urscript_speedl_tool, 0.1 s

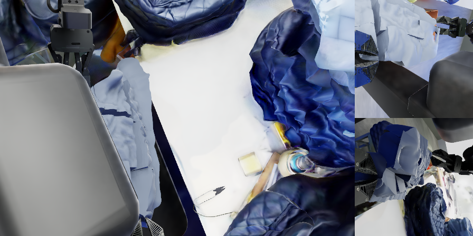R -75 772 -98, -30 28 91, 95 18 26, 10. L -226 707 159, -8 51 -86, -93 -35 -13, 9. Camera 1001, 0 98 18, 100 0 0

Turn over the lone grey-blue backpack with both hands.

speedl(in_tool([-0.016, 0.000, 0.004, 0.01, -0.02, 0.04]), a=5) # right
rq_move(255) # right
speedl(in_tool([-0.015, 0.002, 0.014, 0.05, 0.06, -0.10]), a=5) # left
rq_move(255) # left
